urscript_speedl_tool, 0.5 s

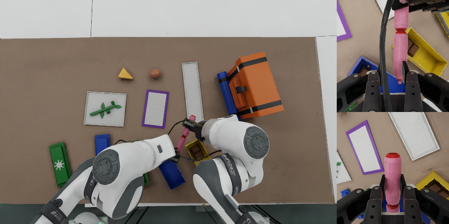R 76 731 33, -34 93 17, 83 38 -40, 26. L 3 705 -51, 40 92 4, 85 -35 -40, 32. Camera 870, -1 99 12, 100 1 0

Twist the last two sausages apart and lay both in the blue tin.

speedl(in_tool([0.000, 0.000, 0.000, 0.00, 0.00, 0.00]), a=5) # right
rq_move(255) # right
speedl(in_tool([0.000, 0.002, -0.001, 0.01, 0.00, 0.00]), a=5) # left
rq_move(160) # left
